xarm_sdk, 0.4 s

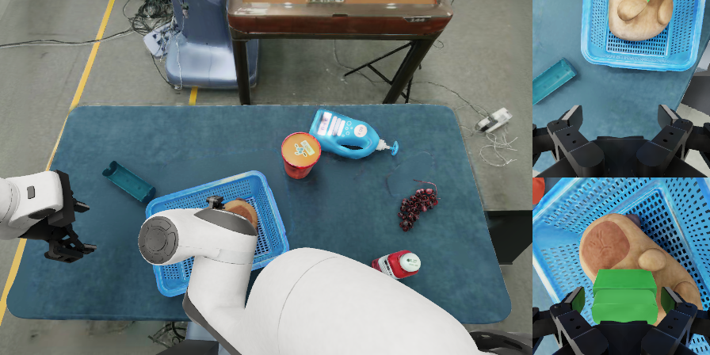R 418 115 132, 30 -7 -95, -94 14 -30, 85. L 366 364 269, 6 -13 -99, -90 -43 0, 85. Camera 253 -31 859, 38 3 -92, 5 -100 -2
right.set_servo_cartesian([417.8, 115.4, 131.9, -162.3, -1.4, -98.6])
right.set_gripper_position(849)
left.set_servo_cartesian([366.2, 364.0, 268.6, 179.9, -8.3, -64.6])
left.set_gripper_position(850)

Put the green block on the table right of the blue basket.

right.set_servo_cartesian([420.5, 126.2, 122.6, -163.4, 0.1, -98.5])
right.set_gripper_position(450)
left.set_servo_cartesian([366.2, 364.2, 268.6, 179.9, -8.3, -64.6])
